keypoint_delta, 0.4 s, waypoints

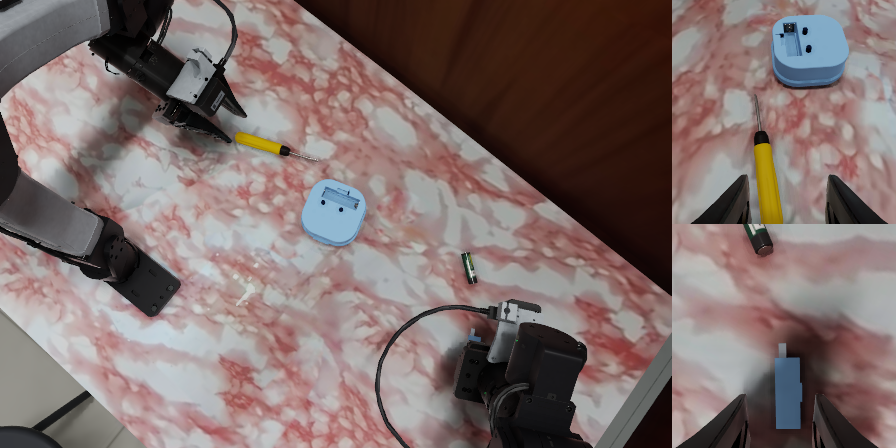R 205 691 -60, 6 94 34, 98 1 -20, 34. L -150 649 259, 69 62 -37, -46 -2 -89, 40. Camera 757, 0 99 17, 100 0 0

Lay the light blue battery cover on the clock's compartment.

R501554503498501500507500499 L500500500498500496502500504
